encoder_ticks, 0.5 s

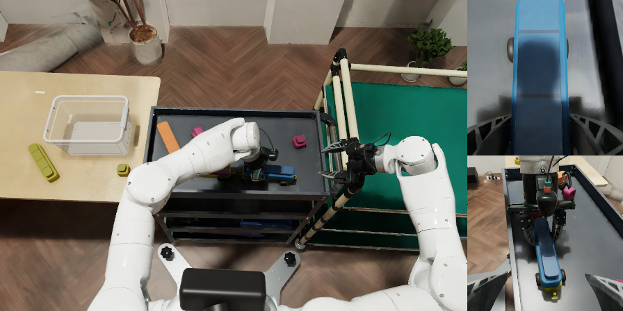R joints -9 -16 10 -76 50 7 77, 459 -285 296, 19 77 -61, 98 -21 4, 66. L joints 3 -87 17 -54 -48 35 -52, 498 -112 132, -1 -35 -94, -100 3 0, 42. Camera 8 -3 1199, 45 0 -89, 4 -100 3
1942,1863,2167,1184,2613,2132,2930,66,2081,1063,2241,1437,1505,2447,1458,42

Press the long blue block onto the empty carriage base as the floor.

1942,1863,2166,1184,2613,2132,2930,67,2079,1064,2243,1436,1506,2452,1460,0
